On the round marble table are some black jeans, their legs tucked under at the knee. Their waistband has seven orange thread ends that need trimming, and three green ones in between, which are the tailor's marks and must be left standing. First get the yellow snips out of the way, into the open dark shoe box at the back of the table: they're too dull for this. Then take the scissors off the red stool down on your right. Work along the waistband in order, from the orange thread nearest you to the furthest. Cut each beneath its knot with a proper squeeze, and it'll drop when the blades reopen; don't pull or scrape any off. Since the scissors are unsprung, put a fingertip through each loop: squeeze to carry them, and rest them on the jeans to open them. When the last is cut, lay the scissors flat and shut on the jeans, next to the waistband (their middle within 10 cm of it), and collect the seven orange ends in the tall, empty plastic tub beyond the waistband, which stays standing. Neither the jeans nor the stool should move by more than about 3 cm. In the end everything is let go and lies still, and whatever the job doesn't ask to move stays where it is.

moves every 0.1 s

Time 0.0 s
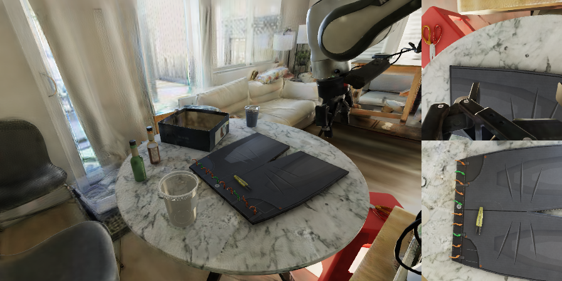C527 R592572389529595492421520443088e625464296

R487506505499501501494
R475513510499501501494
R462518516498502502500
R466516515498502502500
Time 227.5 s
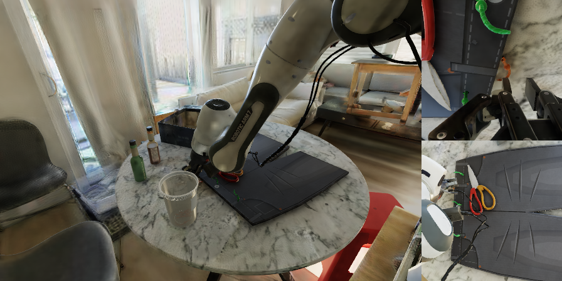C527 R477627413472592527431500428024e565496347

R498505503
R498505503
R499505503
R499504502
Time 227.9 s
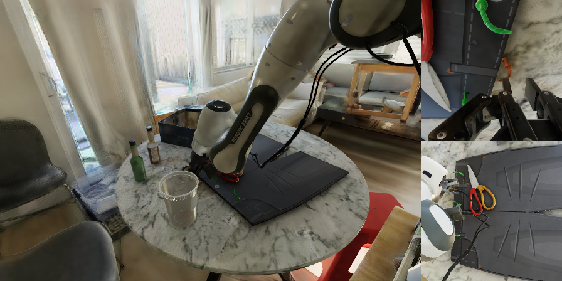C527 R477628413471592527431500428024e565497347

R499502501
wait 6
R502501500
R502502501
R502504501
R502506500
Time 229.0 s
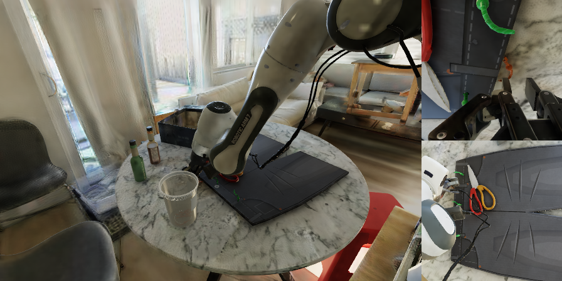C527 R477629414471591528431500428024e565497347

R501507500
R501507500
R500506501
R501506501
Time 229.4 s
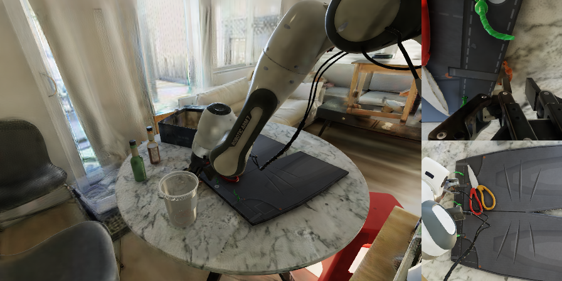C527 R477630413470591528431499428024e564498347

R501505502
R501504502
R501504502
R502504502
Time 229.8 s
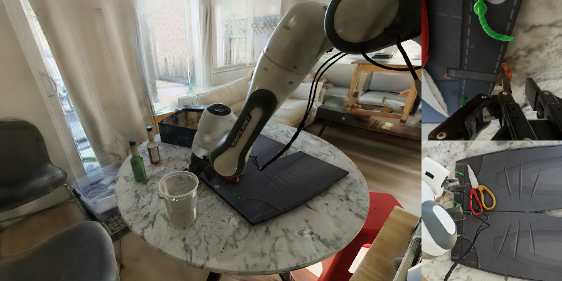C527 R476630413470591528431499428024e564498348

R502503502
R502503502
R502502502
R502501502
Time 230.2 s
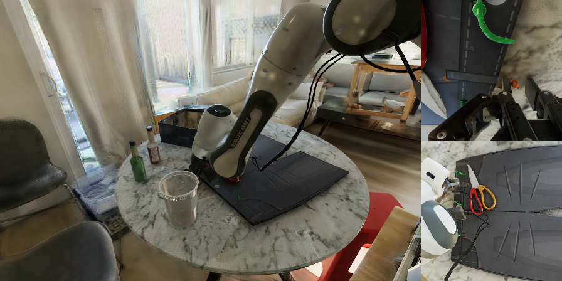C527 R476631413470591528431499428024e564499348

R502500501
hold
hold
hold
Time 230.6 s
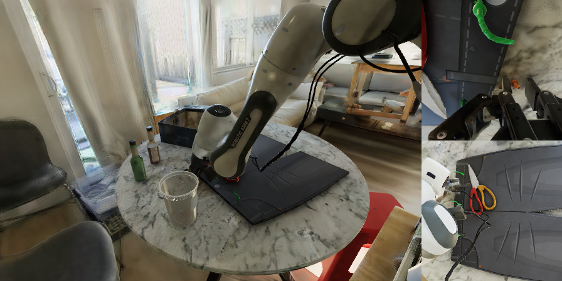C527 R477631414470591528431499428024e564499348

hold
hold
hold
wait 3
R501499499
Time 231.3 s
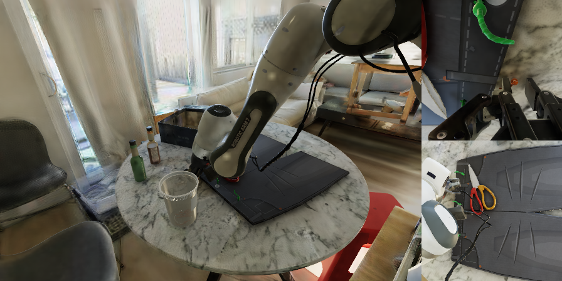C527 R477631414470591528431499428024e564499348

R501499499500500500476
R501499499500500500476
R500499499500500500479
R498499496500500500489
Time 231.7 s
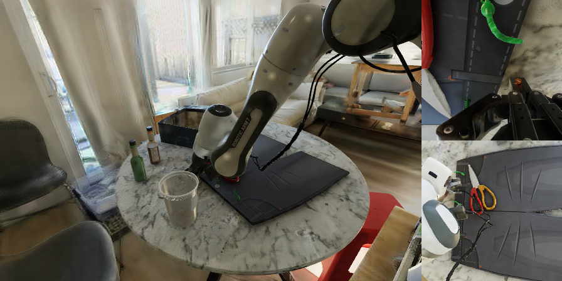C527 R478631415471591528430500428006e564499348

R497499495500500500494
R498499495500500500494
R499499497500500500494
hold
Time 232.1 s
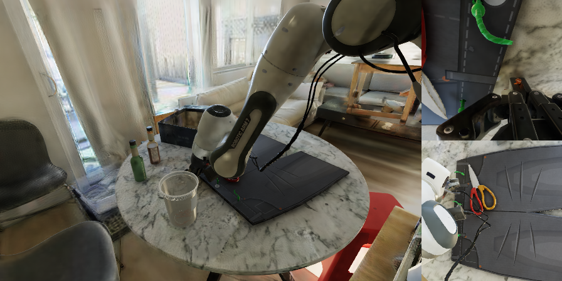C527 R477631414471591528431500428006e563499347

hold
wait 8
R499497499
R499495500
R499489500
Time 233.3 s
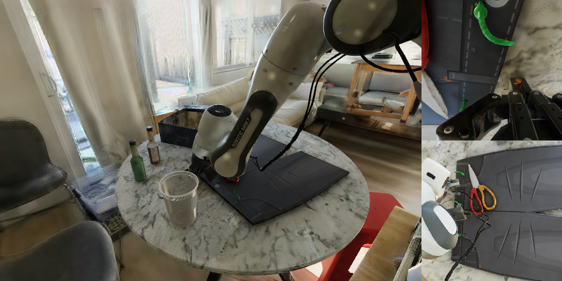C527 R477631414471591528430500428006e564498347

R499484500
R499463499
R500445499
R502429497495500495494
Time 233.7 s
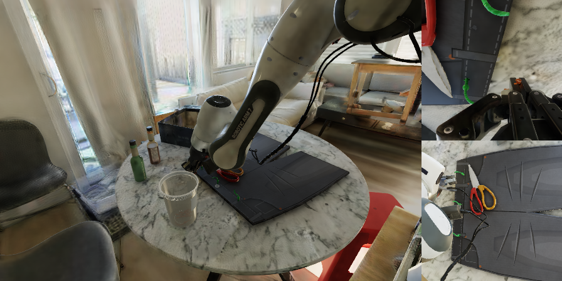C527 R476621415471591529430500429006e567493345

R504421496492499492494
R504419491489498489494
R501421487488497489494
R496442474488495490494
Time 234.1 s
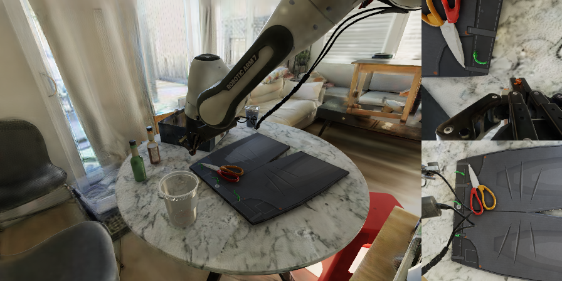C527 R478597412481596522429502429006e577482340

R492462464489494491494
R489478458490493492494
R488491455491492493494
R487496453491492494494
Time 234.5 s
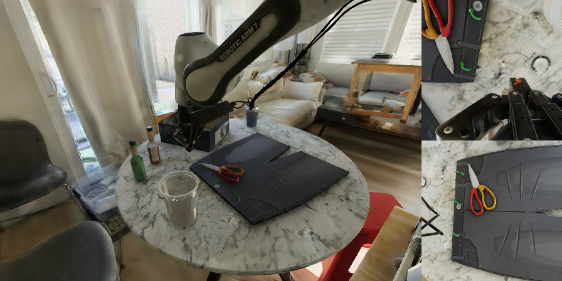C527 R477589400490599514433503426006e579479336

R487498452492492495494
R489498465493494497494
R489497465494494497494
R490496462493494497494
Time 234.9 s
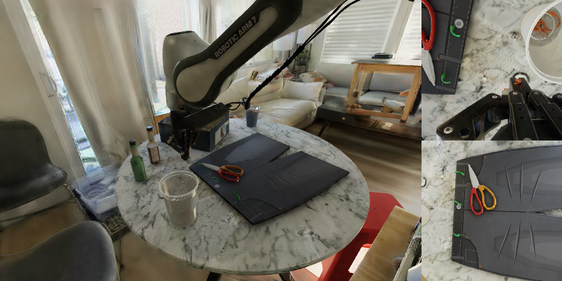C527 R475590388494599509437503422006e578478334

R489496455493493496494
R489495464493495497494
R489504466494495498494
R490513467493495498494
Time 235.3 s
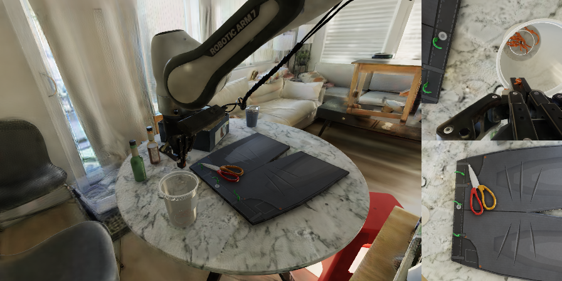C527 R474590377498600505441503419006e577478332

R490520466493496497494
R490518474494497498494
R490521483495498499494
R491523492496499500494
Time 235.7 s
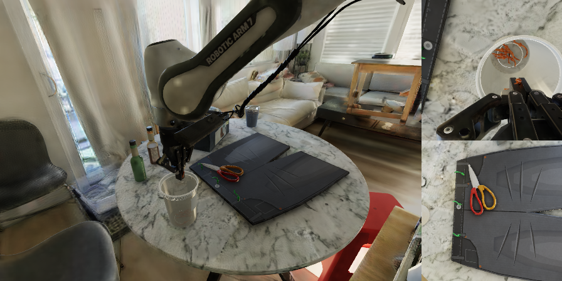C527 R474595370501600503444503417006e575479331

R492523496496500501494
R490522498497500502494
R489520499497500503494
R489517500498500503494
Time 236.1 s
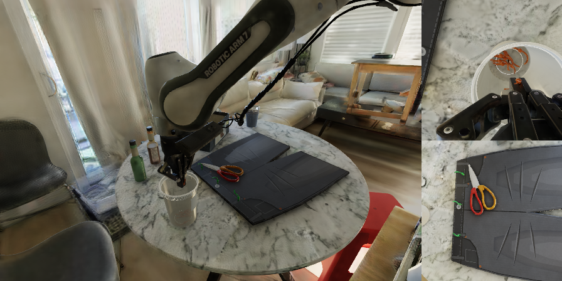C527 R474601369502600501444502417006e573481333

R489515500498500503494
R490513501
R490513501
R490513502
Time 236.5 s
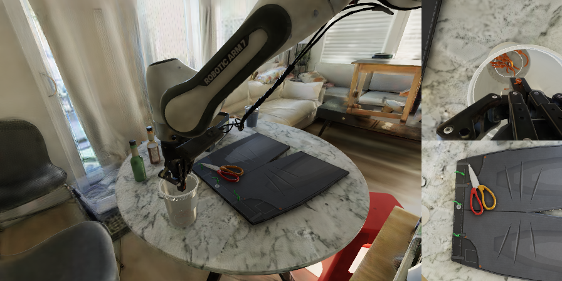C527 R474604368502600500444501417006e572482333

R490510502
R490507502499500502518
R490505502499500502518
R490503502499500502517
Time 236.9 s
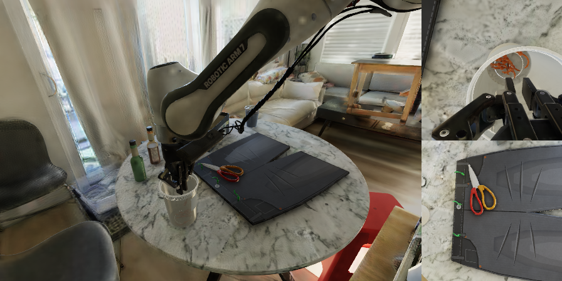C527 R474606368502600500444501417021e572483334

R490503502499500502507
R490503502
R490503502
R491503502
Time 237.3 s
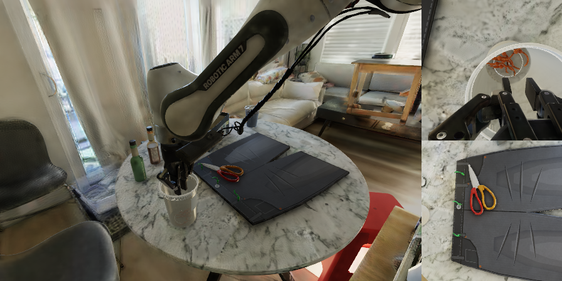C527 R473606369501600500444501417024e571483334

R493502501
R495501500
R498499500
R499499499
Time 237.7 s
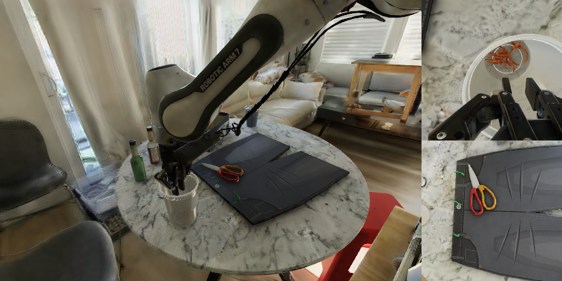C527 R471607369501600500444500417024e570484335

R501498498
R501499498
R502499498
R502499499
